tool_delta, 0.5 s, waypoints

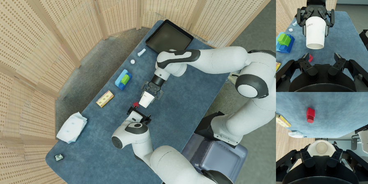R 55 1082 284, -50 42 -76, 83 0 -55, 66. L 29 1104 206, 40 71 59, 83 -1 -56, 85. Camera 1262, 0 96 29, 100 0 0

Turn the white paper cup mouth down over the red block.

R499514501500500500500 L499494506500500501500
